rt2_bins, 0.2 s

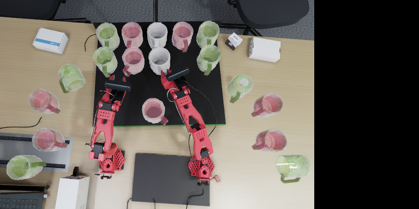R 359 -17 123, 78 39 -49, -44 90 0, 12. L 290 162 182, 84 -9 -53, -12 -99 -1, 35. Camera 2 0 919, 25 1 -97, 6 -100 0

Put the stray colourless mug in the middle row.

0 130 129 122 129 126 129 255 128 128 128 128 128 128 176
